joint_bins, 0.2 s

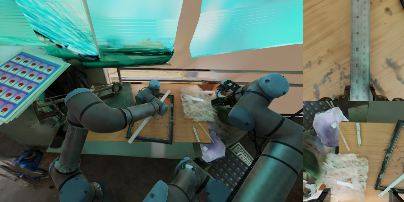R joints 45 -127 111 -94 -71 -42, 369 -385 419, 47 0 -88, -1 100 -1, 87. L joints 47 -55 86 -120 -90 -10, 590 -33 47, 0 0 -100, 52 85 0, 31. Camera -79 -6 959, 65 -1 -76, 1 -100 2

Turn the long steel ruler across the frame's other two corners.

128 128 128 128 128 128 255 128 128 127 129 128 86 61
